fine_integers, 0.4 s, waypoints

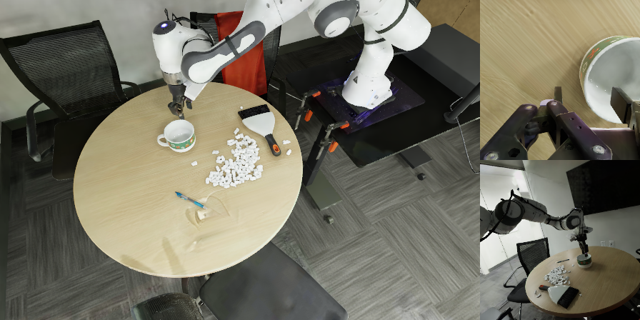R 743 -165 138, -1 1 -100, 76 65 0, 55. Camera 864 583 897, -24 -50 -83, -90 43 0
74301,-16529,13809,-13179,-28373,-47,5524

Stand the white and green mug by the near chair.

74827,-16284,7832,-13407,-28365,75,5561
